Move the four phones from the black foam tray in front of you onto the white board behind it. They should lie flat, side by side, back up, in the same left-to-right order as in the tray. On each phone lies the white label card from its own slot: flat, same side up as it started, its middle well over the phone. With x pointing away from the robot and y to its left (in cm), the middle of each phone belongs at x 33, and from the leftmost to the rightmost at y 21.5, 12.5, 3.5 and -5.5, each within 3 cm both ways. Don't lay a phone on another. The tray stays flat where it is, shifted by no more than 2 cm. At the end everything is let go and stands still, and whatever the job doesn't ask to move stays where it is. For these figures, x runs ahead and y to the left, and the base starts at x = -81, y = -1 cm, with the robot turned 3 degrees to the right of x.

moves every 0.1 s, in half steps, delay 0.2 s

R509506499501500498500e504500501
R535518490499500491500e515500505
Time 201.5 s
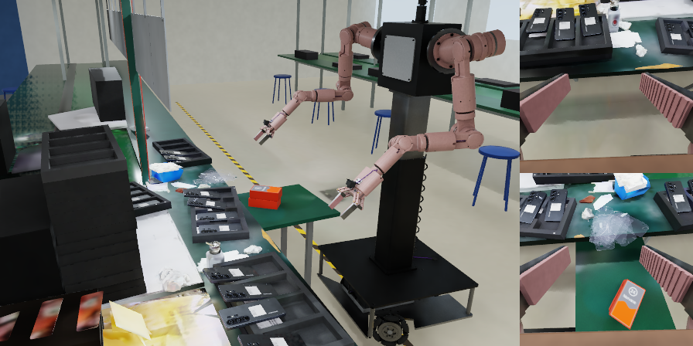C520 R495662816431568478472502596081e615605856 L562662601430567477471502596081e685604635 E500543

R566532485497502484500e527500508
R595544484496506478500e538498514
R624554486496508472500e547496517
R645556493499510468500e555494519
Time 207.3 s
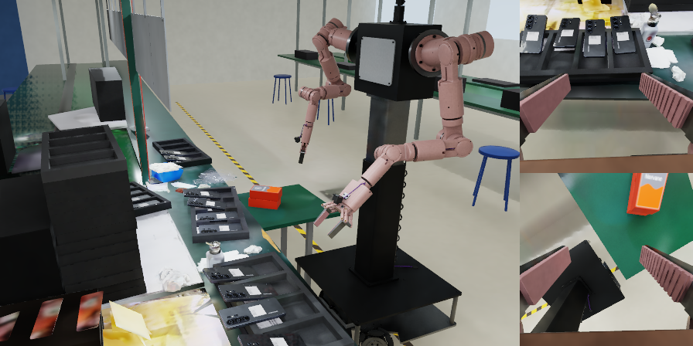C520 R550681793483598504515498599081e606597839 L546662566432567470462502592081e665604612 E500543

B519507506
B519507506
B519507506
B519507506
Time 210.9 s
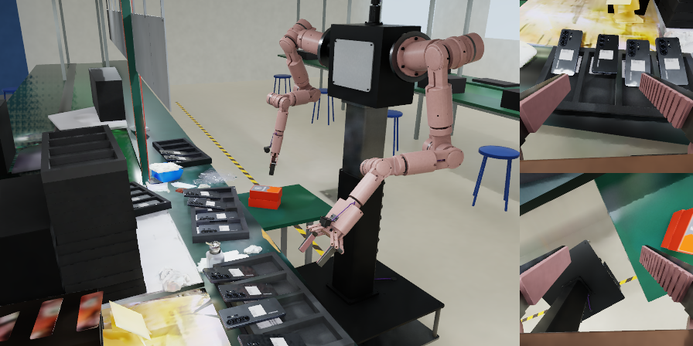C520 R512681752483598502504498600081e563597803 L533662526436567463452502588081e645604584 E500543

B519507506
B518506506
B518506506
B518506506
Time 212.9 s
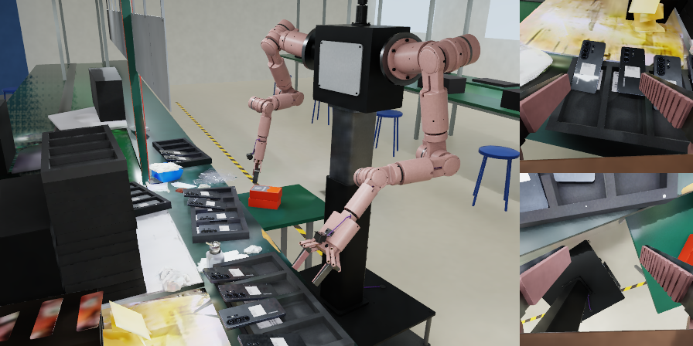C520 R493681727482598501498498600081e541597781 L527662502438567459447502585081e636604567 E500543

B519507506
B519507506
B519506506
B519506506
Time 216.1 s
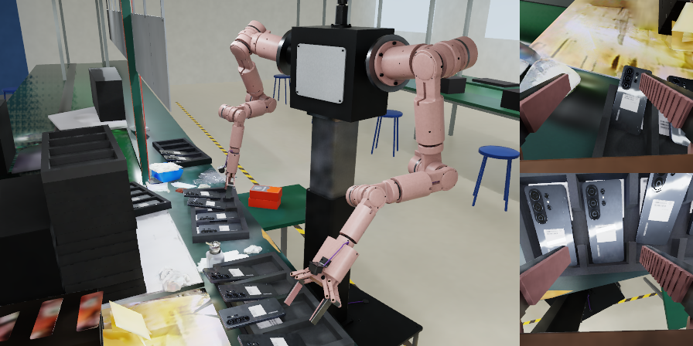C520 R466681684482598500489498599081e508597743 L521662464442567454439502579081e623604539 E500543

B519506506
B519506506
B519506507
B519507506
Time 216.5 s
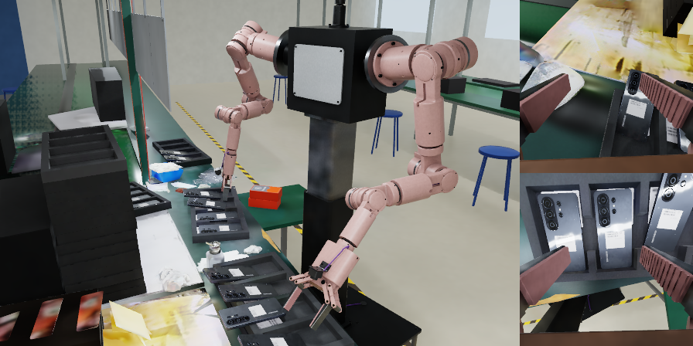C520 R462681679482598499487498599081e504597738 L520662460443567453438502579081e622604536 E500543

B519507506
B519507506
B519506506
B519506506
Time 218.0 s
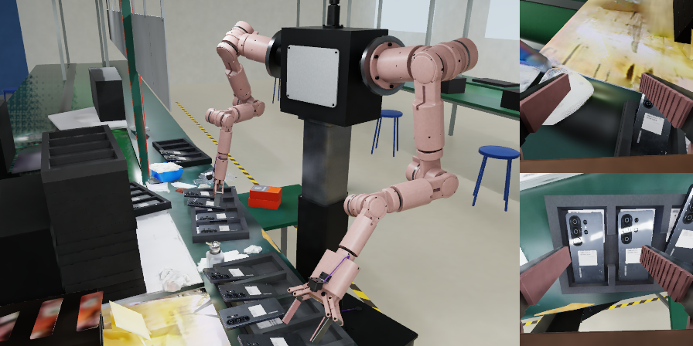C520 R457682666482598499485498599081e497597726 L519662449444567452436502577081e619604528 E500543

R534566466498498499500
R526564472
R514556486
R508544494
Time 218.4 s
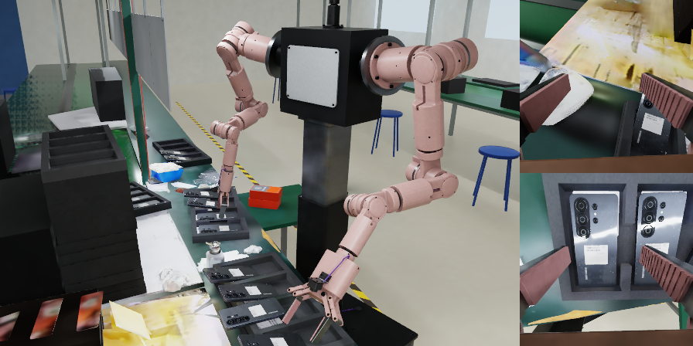C520 R462695660482598497483500599081e499597722 L519662449444567452436502577081e619604528 E500543

R503538497
R500520500
hold
hold
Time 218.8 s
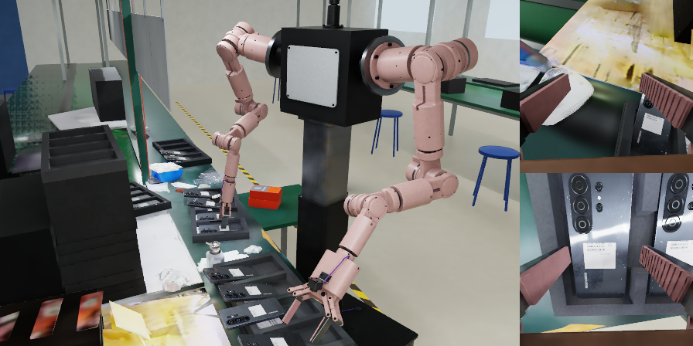C520 R463702660482598497483500599081e499598719 L519662449444567452436502577081e619604528 E500543

hold
R499508502
R497516500503500500500
R498514496
R501510490
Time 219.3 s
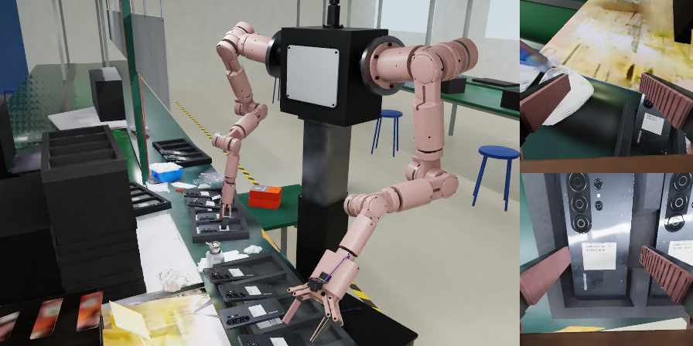C520 R463704660482598498483499599081e499599718 L519662449444567452436502577081e619604528 E500543

R502506488
R502502488
R501502493
hold
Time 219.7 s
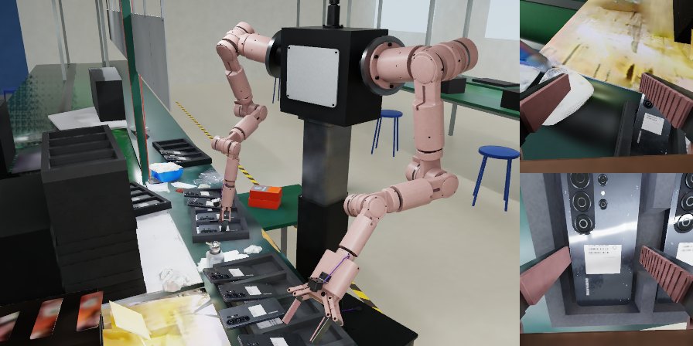C520 R462705658482598499483498599081e498599716 L519662449444567452436502577081e619604528 E500543

R500504503
R499506504
R498506509
R498506512
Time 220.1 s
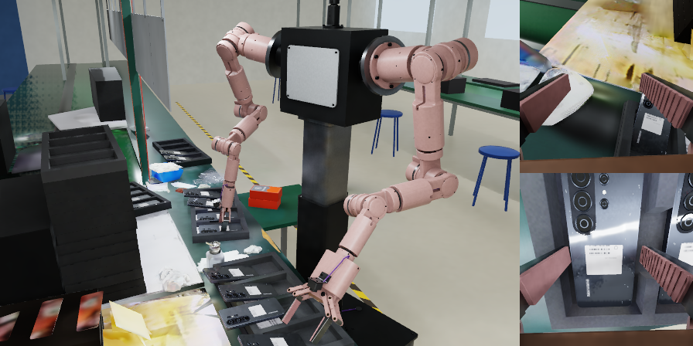C520 R462706658482598499483498599081e498600716 L519662449444567452436502577081e619604528 E500543

R499502507
hold
hold
hold
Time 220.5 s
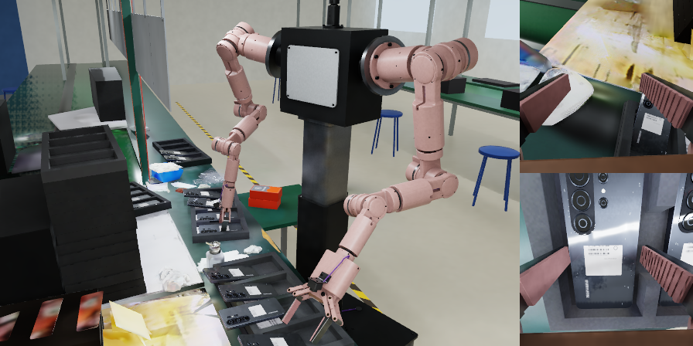C520 R462706658482598498484499599082e498599716 L519662449444567452436502577081e619604528 E500543

hold
R499502504
R498502509
R498502514
R499502517
R499500510490500499500
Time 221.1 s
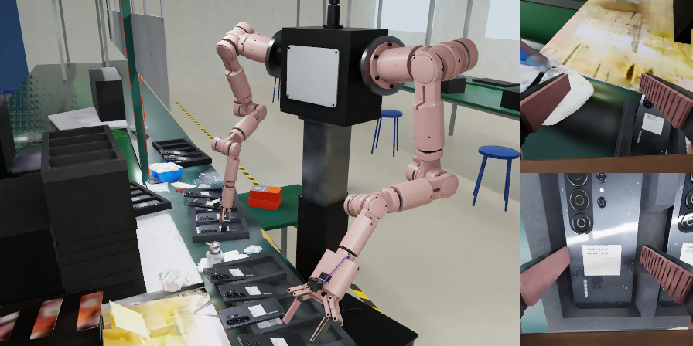C520 R462706659482598497483500599082e497599719 L520662449444567451436502577081e619604528 E500543

R499498502479500498500
R503500497487500497500
R503502487
R502502479
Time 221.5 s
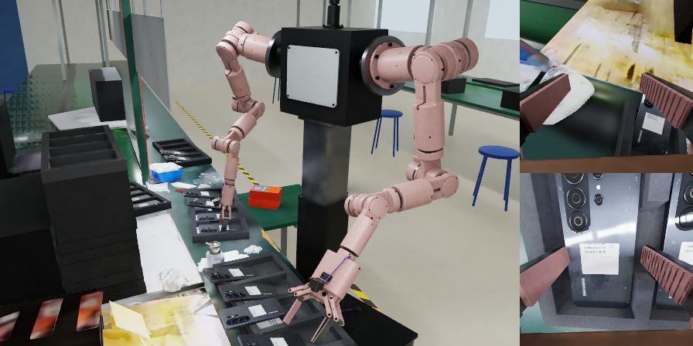C520 R462707662484598489483508598083e496597724 L520662449444567451436502577081e619604528 E500543

R502500479504500501500
R502500486509500502500
R501502493509500502500
R500504497510500501500
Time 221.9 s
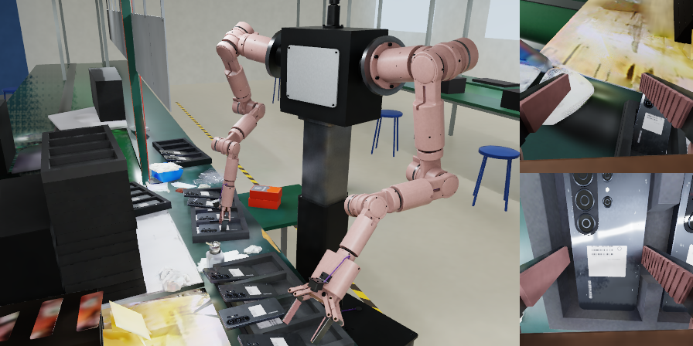C520 R463707658483598493483504598083e497599720 L520662449444567451436502577081e619604528 E500543

R498504499510500501500
R500500497
R501500496
hold
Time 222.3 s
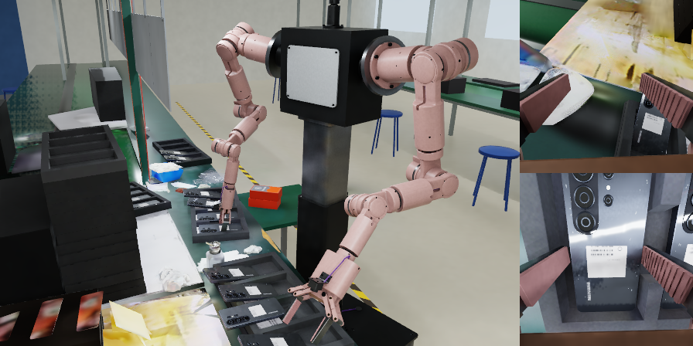C520 R462708658482598499483498599082e498600715 L520662449444567451436502577081e619604528 E500543

hold
hold
hold
R500500500500500500483
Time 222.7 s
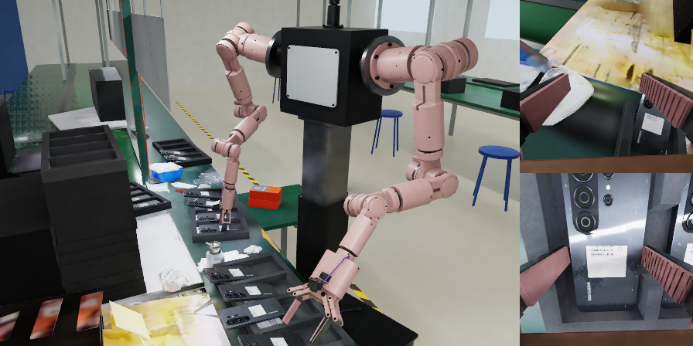C520 R462708658482598499483498599082e498600715 L519662449444567452436502577081e619604528 E500543

R500500500500500500483
R501500498500500500487
R500500500500500500488
R496494502500500500488
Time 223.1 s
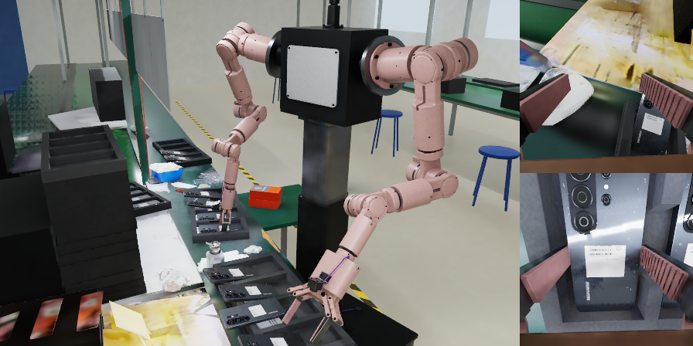C520 R463707658482598499483498599078e498600715 L519662449444567452436502577081e619604528 E500543

R493490505
R496472505
R499456502
R492438491
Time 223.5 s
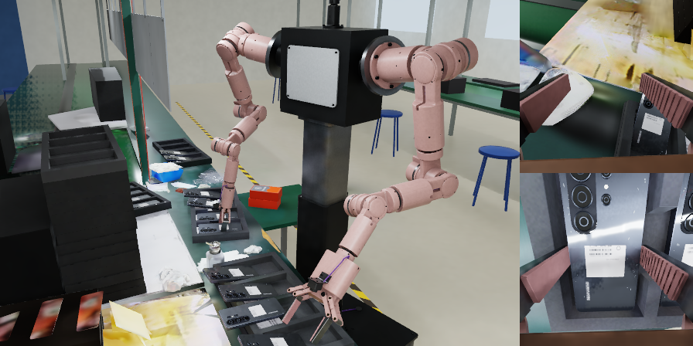C520 R462704658483598498483499599078e498600715 L519662449444567452436502577081e619604528 E500543

R487422481
R463454448500496500490
R440486413498492499490
R432498398498490499490
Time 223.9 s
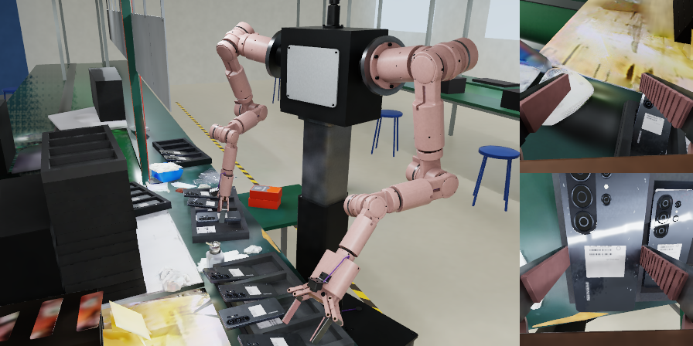C520 R459692653483599499482498598078e495601712 L519662449444567452436502577081e619604528 E500543

R429502395498492499490
R432504401500492497490
R429500398500490497490
R432502401501492498490
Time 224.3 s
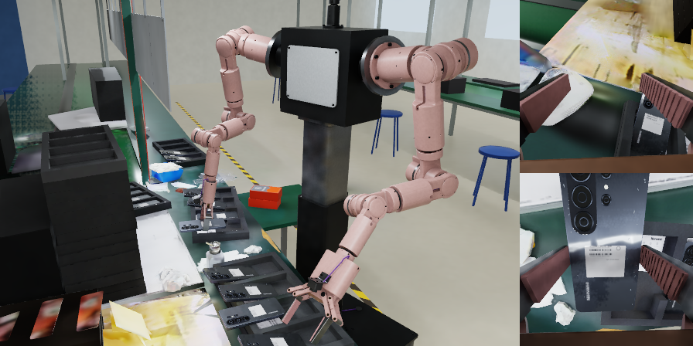C520 R444693632485599498475499597078e483604692 L519662449444567452436502577081e619604528 E500543

R429500395498492499490
R438500406498492499490
R439500412500492500490
R458510435501494498490
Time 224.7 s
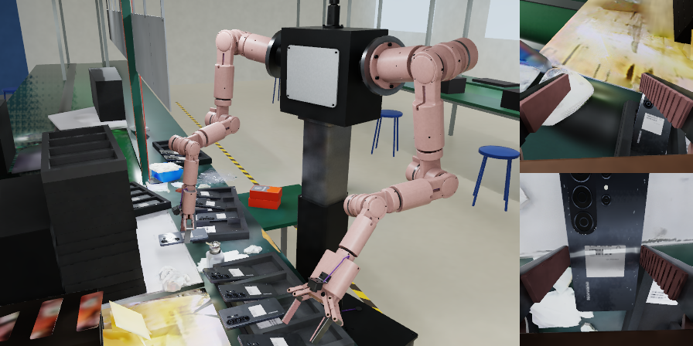C520 R430693611487599497469499595078e469599671 L519662449444567452436502577081e619604528 E500543

R471518457
R484532476
R492540488
R498540499
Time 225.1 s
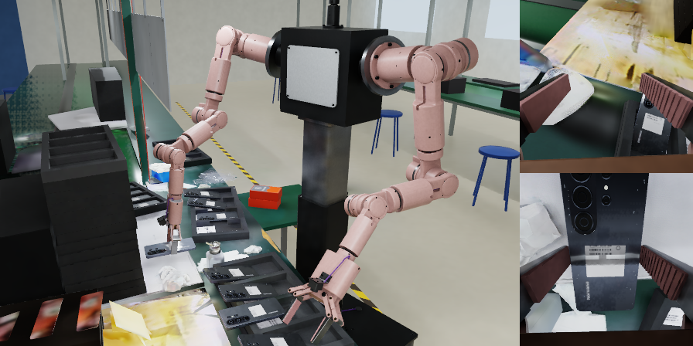C520 R422698599487599496466499594078e460592657 L520662449444567451436502577081e619604528 E500543

R498534499
R498518499
hold
hold
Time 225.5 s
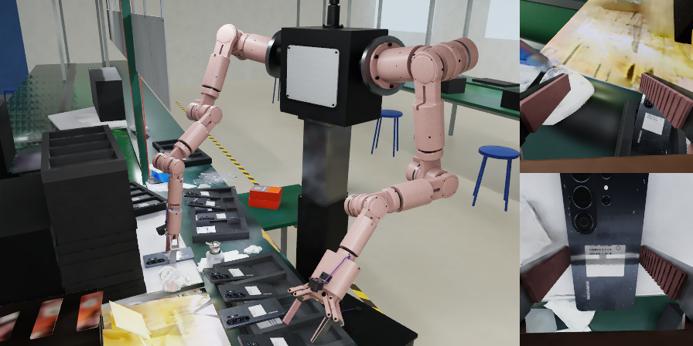C520 R423705600488599497466499594078e457587652 L520662449444567451436502577081e619604528 E500543

hold
hold
R500498500500498500514
hold
R502478501
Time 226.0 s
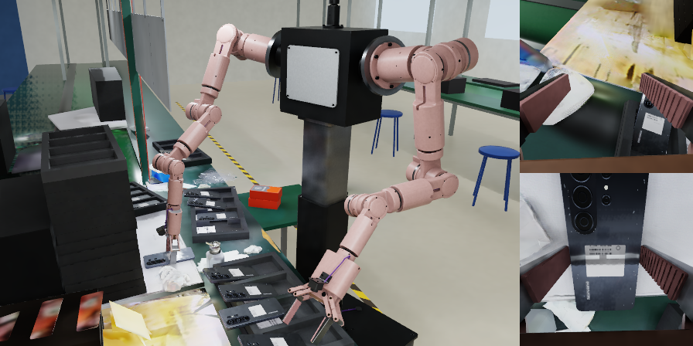C520 R422704599488599496466499594078e457588652 L520662449444567451436502577081e619604528 E500543

R502454501
R513446524498502499500
R528444547500504497500
R545472583501504496500
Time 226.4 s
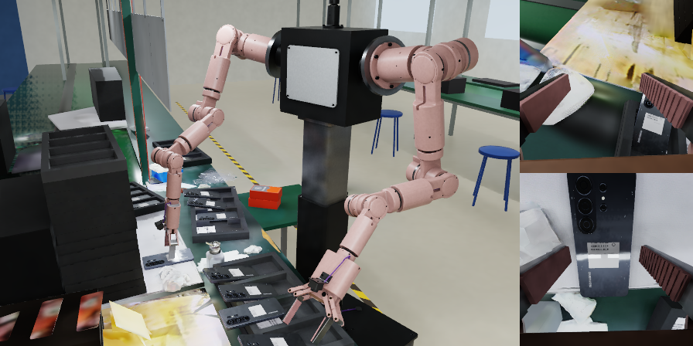C520 R423696601488599496467500594080e461593660 L520662449444567451436502577081e619604528 E500543

R558494604500506494500
R566504617502508494500
R565504615504508493500
R566504614502508491500
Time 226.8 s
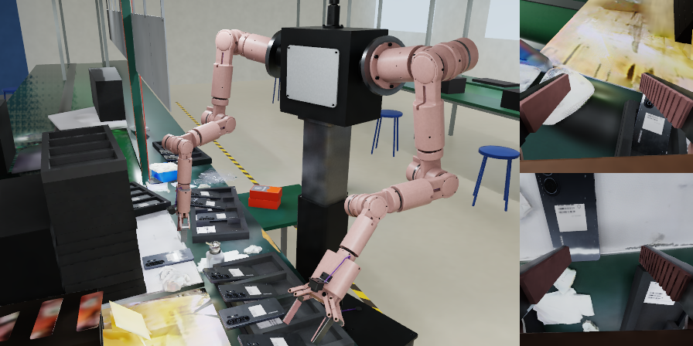C520 R434692621492600498472500596080e470602680 L520662449444567451436502577081e619604528 E500543

R563502614502508494500
R563502614502508494500
R565502612501508493500
R551510588502506494500
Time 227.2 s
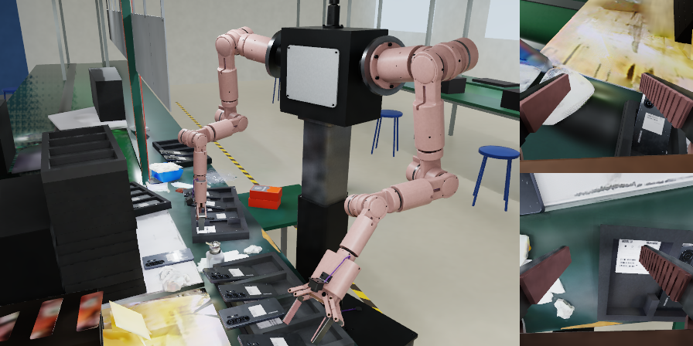C520 R447693644497600499478500598080e481605700 L520662449444567451436502577081e619604528 E500543

R539520565501504496500
R525536529
R513552506
R507546495
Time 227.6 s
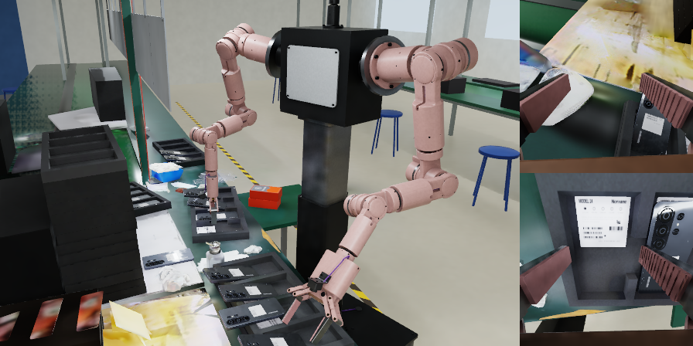C520 R455698659499600500483500599080e487603712 L519662449444567452436502577081e619604528 E500543

R506536492
R505518494
R504502498
hold
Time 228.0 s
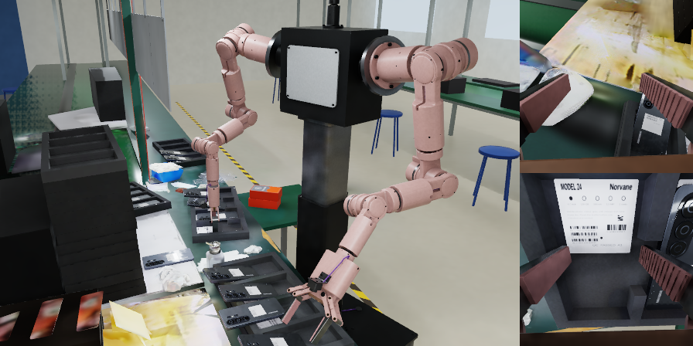C520 R456706659500600500484500599080e488603711 L519662449444567452436502577081e619604527 E500543

hold
hold
R503498497
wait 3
R500502497501500498500
R499506492
R498508490
R500508494
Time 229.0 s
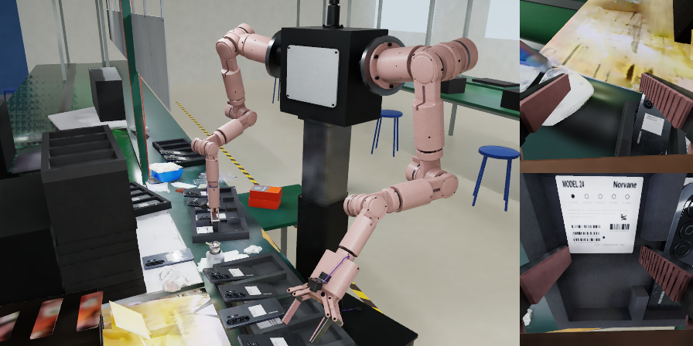C520 R456707658500600501483500599080e487603710 L519662449444567452436502577081e619604527 E500543

R501508498
R500508500
R500504500
hold
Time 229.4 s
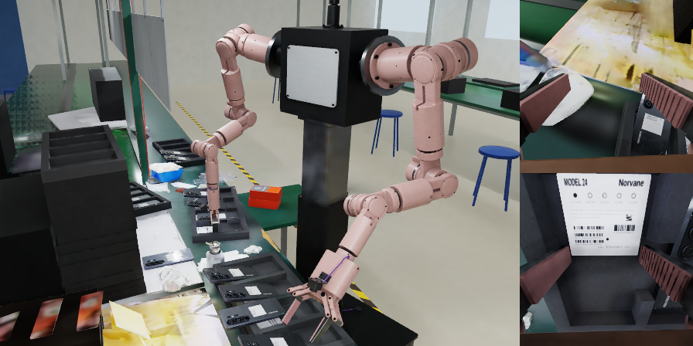C520 R456708657500600500483500599080e487604709 L519662449444567452436502577081e619604527 E500543

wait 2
R500502500501502498495
R500504500500502500495
R500502500500500500495
hold
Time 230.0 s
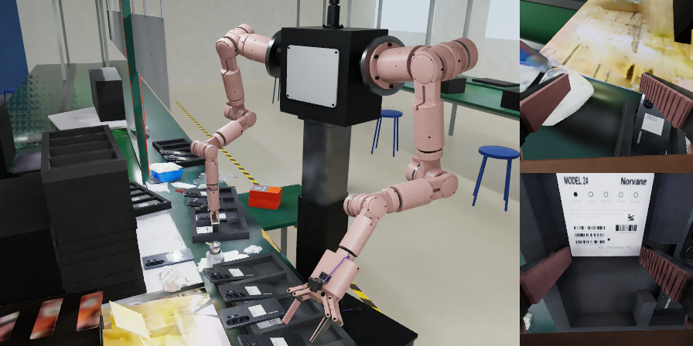C520 R456708657501600500483500599079e487604709 L519662449444567452436502577081e619604527 E500543

R500500500
hold
R500500500500500500506
R500498500
R502496501
R503496500
R503490503
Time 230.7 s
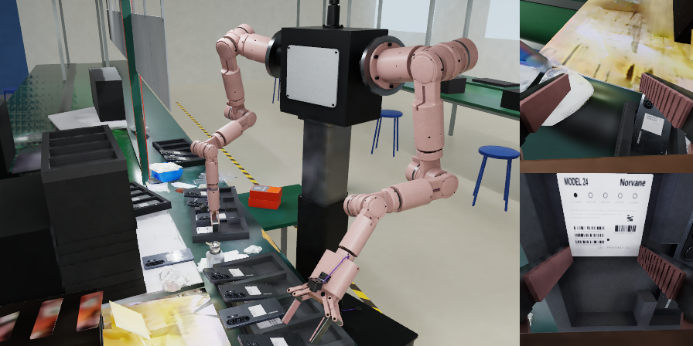C520 R456708657501600500483500598077e487604709 L519662449444567452436502577081e619604527 E500543

R506482505
R505472504
R502464501
R491476482
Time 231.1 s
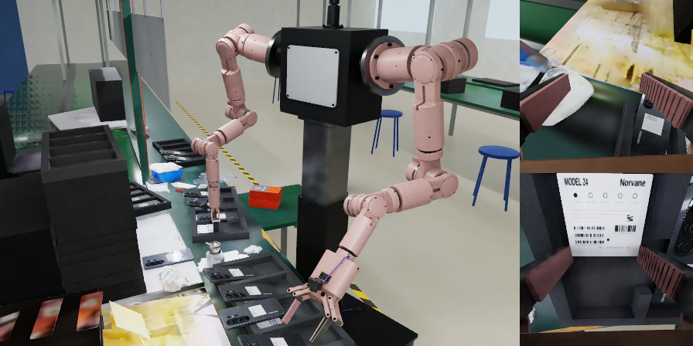C520 R457704657501600500483500599077e487604709 L519662449444567452436502577081e619604527 E500543

R484492463
R478494445502502501500
R475492437
R476494438
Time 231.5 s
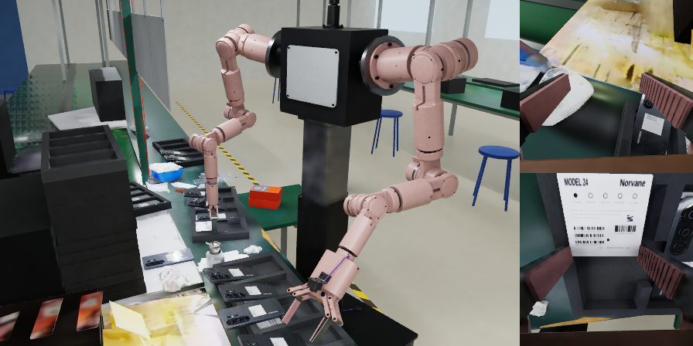C520 R454701651500600502483498599077e485604704 L519662449444567452436502577081e619604527 E500543

R480496446
R487506468
R496516483
R498520496
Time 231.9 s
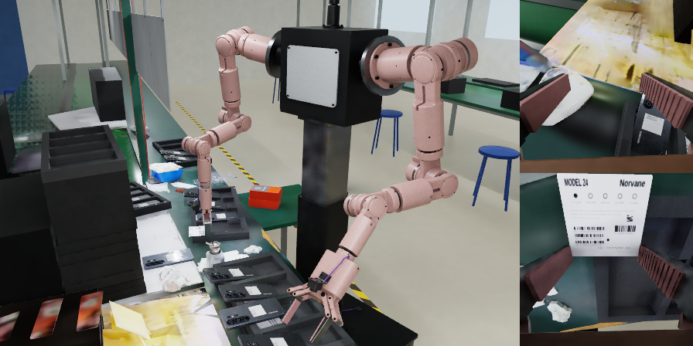C520 R450700640500600501483499599077e482605695 L519662449444567451436502577081e619604528 E500543

R498518499
R500510500
hold
hold
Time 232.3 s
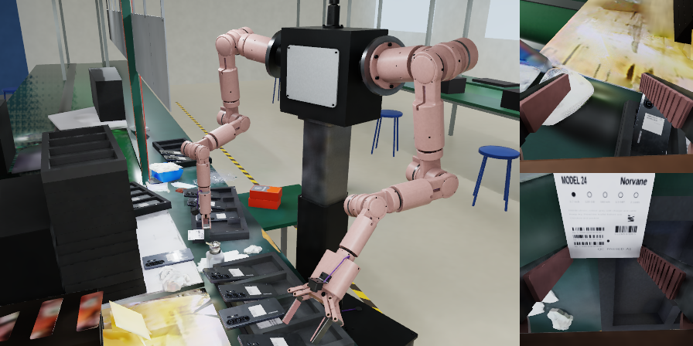C520 R450704640500600502484499599077e481605693 L520662449444567451436502577081e619604528 E500543

hold
R501478498500500500504
R500454497
R482460456500496500500
R466474416500490500500
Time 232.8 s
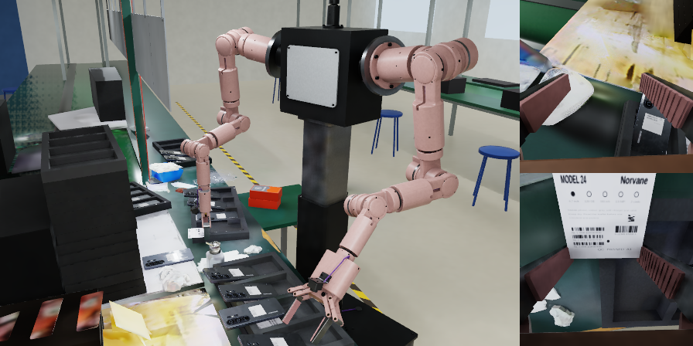C520 R450699639500600501483499599076e479604690 L520662449444567451436502577081e619604528 E500543

R460486398498486499500
R456494390498486499500
R459494397500486497500
R460494398500486497500
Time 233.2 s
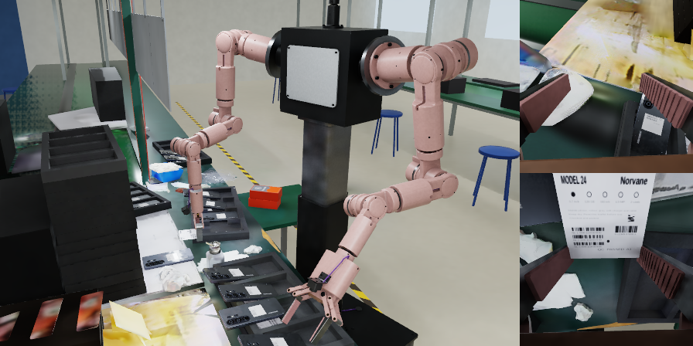C520 R442696620501600502475498597076e471601675 L519662449444567452436502577081e619604528 E500543

R470506427500492500500
R482518453500496500500
R494530479
R498532490
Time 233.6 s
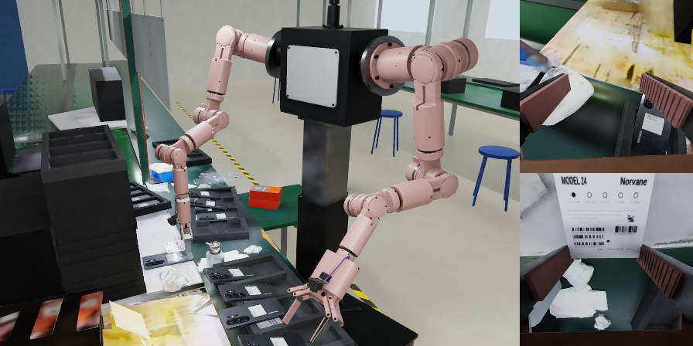C520 R436698604502600502468499595076e461592658 L520662449444567451436502577081e619604528 E500543

R502520501
R503504503
hold
hold
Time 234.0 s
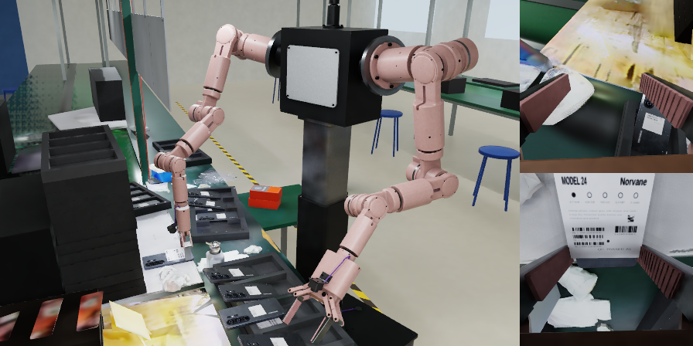C520 R436702603502600502467499594076e459589653 L520662449444567451436502577081e619604528 E500543

hold
R500500500500500500514
R500498500500500500506
R500474500500500500505
R500452500
R509456539497502503500
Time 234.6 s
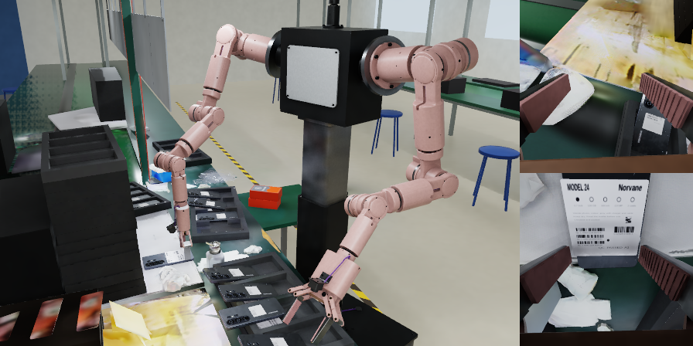C520 R435700603502600502467499595080e460591657 L520662449444567451436502577081e619604528 E500543

R518462578493504505500
R527484610495504506500
R529500624494506508500
R535506635495506506500
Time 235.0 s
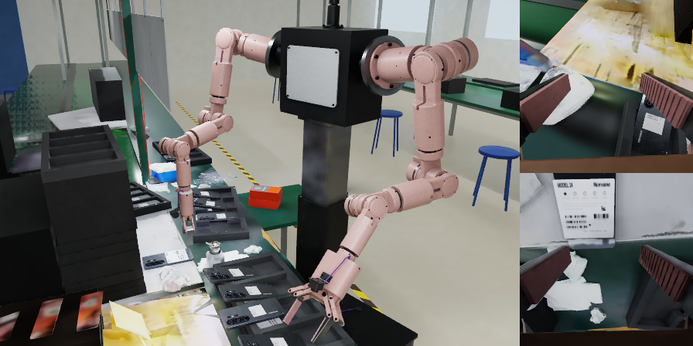C520 R438692616499600498469501595080e469600675 L520662449444567451436502577081e619604528 E500543

R532504629494506508500
R533504631494506508500
R534502633495506506500
R534502633495506506500
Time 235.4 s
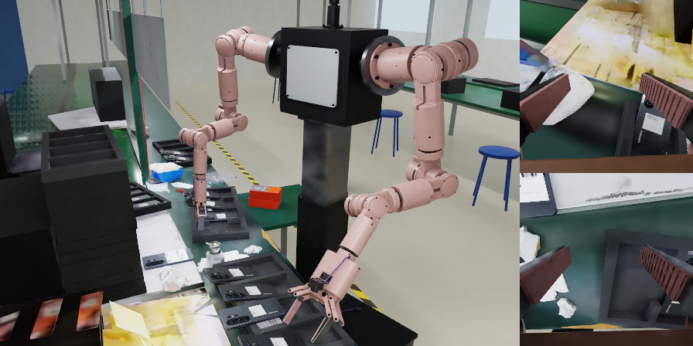C520 R445692643493599492473506596080e481603706 L520662449444567451436502577081e619604528 E500543

R535504635495506506500
R533502628495506506500
R533502625495506506500
R529512598496504505500
